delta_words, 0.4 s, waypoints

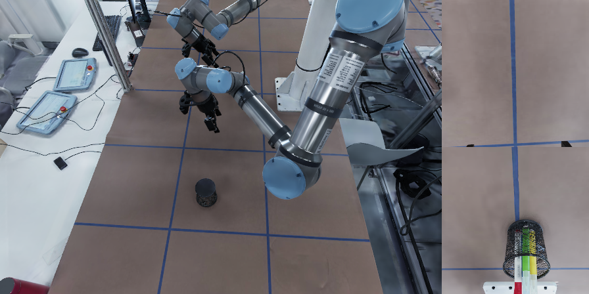R -25 870 1127, 64 77 -4, 8 -1 100, 88. L -23 863 706, 34 94 -3, 7 0 100, 88. Camera 1067, -1 83 56, 100 1 0

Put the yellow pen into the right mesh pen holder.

done
